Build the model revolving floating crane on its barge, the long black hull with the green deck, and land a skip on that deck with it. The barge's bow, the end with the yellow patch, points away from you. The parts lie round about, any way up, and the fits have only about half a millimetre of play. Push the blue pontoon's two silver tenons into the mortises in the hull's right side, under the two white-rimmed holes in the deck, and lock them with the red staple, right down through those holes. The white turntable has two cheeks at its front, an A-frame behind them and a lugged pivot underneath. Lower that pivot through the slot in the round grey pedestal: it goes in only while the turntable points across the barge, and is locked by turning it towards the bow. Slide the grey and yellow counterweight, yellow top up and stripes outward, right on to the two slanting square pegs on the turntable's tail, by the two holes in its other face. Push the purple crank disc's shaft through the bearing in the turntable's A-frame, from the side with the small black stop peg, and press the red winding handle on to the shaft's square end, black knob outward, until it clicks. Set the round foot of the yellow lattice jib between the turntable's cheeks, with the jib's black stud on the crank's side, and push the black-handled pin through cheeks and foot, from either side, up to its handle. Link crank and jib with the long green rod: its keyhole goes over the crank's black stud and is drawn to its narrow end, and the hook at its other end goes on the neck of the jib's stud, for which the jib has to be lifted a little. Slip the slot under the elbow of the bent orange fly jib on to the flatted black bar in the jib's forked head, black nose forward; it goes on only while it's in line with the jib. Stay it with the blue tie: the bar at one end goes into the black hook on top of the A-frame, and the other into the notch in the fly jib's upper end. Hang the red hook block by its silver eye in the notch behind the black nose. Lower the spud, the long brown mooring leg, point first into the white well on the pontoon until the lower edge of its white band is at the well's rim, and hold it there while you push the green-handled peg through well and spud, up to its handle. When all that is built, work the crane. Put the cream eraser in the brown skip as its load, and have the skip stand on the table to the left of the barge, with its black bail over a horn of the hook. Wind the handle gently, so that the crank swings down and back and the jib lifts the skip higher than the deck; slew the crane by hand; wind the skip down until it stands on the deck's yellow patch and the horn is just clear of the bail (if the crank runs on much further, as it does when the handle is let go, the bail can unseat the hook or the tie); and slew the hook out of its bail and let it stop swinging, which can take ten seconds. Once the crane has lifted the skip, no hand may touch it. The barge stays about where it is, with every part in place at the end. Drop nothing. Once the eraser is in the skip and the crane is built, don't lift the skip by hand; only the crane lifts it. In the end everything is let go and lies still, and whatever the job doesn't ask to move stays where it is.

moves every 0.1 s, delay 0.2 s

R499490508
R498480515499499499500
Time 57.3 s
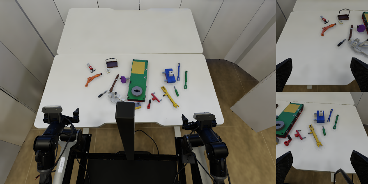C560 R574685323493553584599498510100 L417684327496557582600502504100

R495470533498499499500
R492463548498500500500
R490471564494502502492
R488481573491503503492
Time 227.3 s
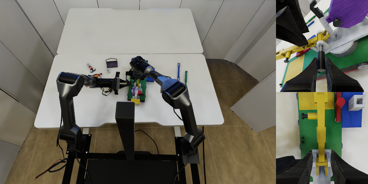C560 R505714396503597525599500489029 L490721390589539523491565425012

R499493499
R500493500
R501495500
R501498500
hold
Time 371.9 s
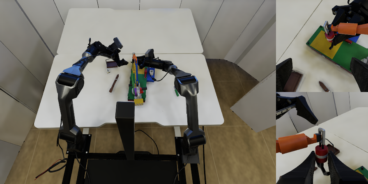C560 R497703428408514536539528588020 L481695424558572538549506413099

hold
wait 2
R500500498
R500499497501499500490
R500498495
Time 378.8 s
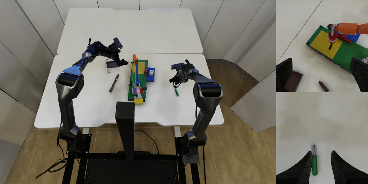C560 R574725396505597524597490521030 L481695424558572538549506413099

R501521477486499502500
R502519486492499501500
R502512490495500500500
R502506492496500500500
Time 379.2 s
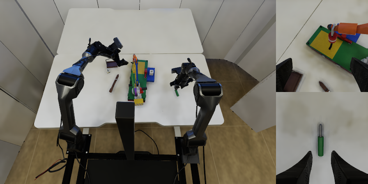C560 R573728387501600504597498523030 L481695424558572538549506413099

R502505492497500499500
R502505492497500499500
R502504492497500499500
R502503494
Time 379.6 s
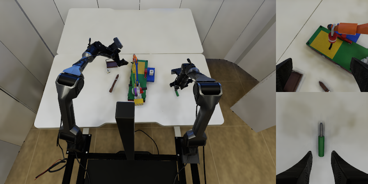C560 R573729387500600503597499523030 L481695424558572538549506413099

R502502495
R501502496
R501501497
hold
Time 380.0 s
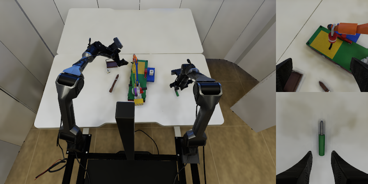C560 R573730386500600502597499523030 L481695424558572538549506413099

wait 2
R501509500
R501516500
R500516500
R500515502500501500500
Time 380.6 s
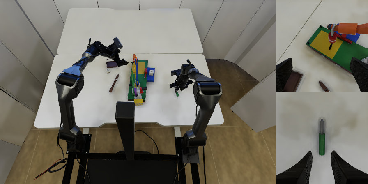C560 R573732384500600500597500523030 L481695424558572538549506413099

R500512504
R501511504
R501510503
R501508503
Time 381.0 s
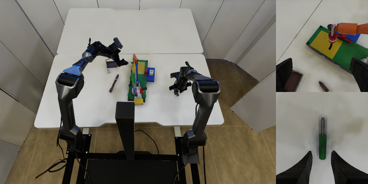C560 R573736384500600498597500523030 L481695424558572538549506413099

R501508503
R501508503
R501508503
R501505503
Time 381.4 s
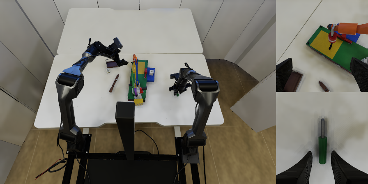C560 R573739384500600498597500523030 L481695424558572538549506413099

R501502503
R501501503501500501475
R501500503501500501475
R500500503501500500488
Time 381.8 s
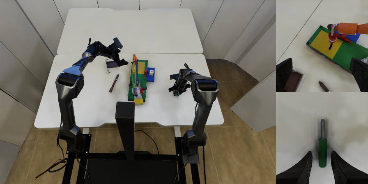C560 R573741384500600498597500523024 L481695424558572538549506413099

R499500502501500500493
R499500502500500500493
R499500502500500500493
hold
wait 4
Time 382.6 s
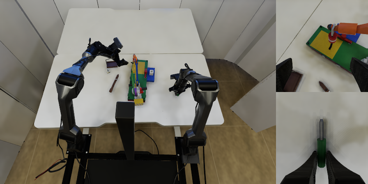C560 R574741384500600499597500522013 L481695424558572538549506413099

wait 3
R499488499 L503492494499497497500
R497476499500499500490 L507484488497494494500
R486460497504495503490 L506475478494489490500
R474447494507491505490 L506467470493484487500
R461441491511487509490 L509463459489480482479
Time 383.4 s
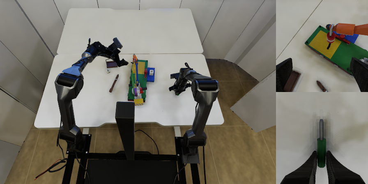C560 R573737385500600499597500523013 L482693421559572538553501415099

R452441484511484512490 L513463452486478479479
R448442480511483513490 L520466445483479476465
R447442478512482514490 L526468441481480474475
R447442476512482515490 L531471438479482473464
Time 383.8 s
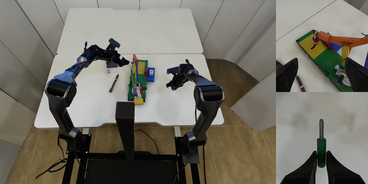C560 R561720384491599511593504536013 L484683408563566541567481428073

R448441475512482516490 L534472436478484472474
R449441474511482516490 L535473437478487472482
R450441472511483516490 L535473438479489472493
R454442472511484516490 L533476448481492476500
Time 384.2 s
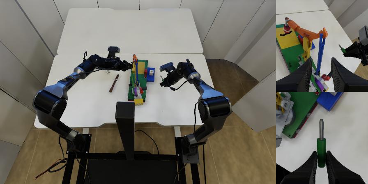C560 R544702378473594521583512554013 L494674387573557539568446451029

R458443473512485515490 L531480457484494479500
R467452476511487513490 L529492480490496486500
R474460478509489510490 L528503497495497493500
R484474485506493507490 L518506505499497498500
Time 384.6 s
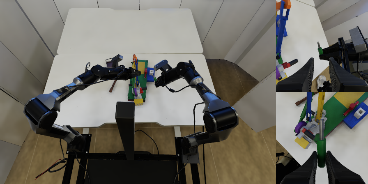C560 R530686371455585525570517569013 L506666370583545534555422470024

R492484491503496504490 L510505505
R496490495502498503490 L504501503
R498491496502498502490 L502499502
R498491496502498502490
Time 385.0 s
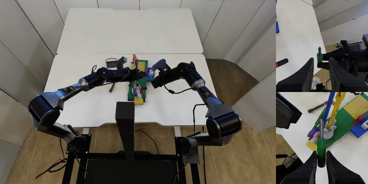C560 R525680367448581526565517574013 L511668370583543534552419474024

R498491496
R499493497
R499495498
R500498499
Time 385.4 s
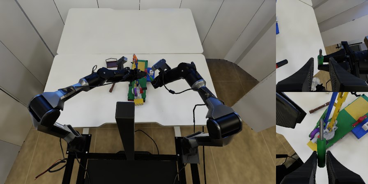C560 R525678367447581526564517575013 L511668370583543535552419474024

hold
hold
hold
hold
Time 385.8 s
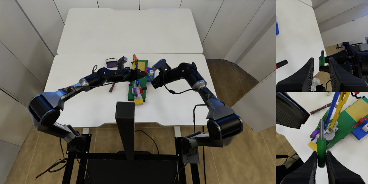C560 R524677366446580527563517576013 L512668370583543535552419474024

L506502502
L511504504
L511505505
L510505505501501501500
L509503505
